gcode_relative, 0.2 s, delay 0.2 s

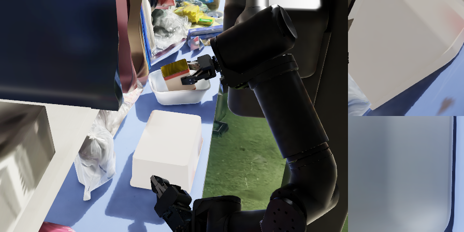R 218 -367 98, 92 28 -27, -30 96 0, 72. L 214 143 81, 58 -81 -6, 52 42 -74, 0. Camera 44 969 957, 12 -78 -61, -99 -15 0

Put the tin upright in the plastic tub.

T1 G91 G1 X0.9 Y0.1 Z-5.2 A0.0 B0.0 C0.0 S30.7
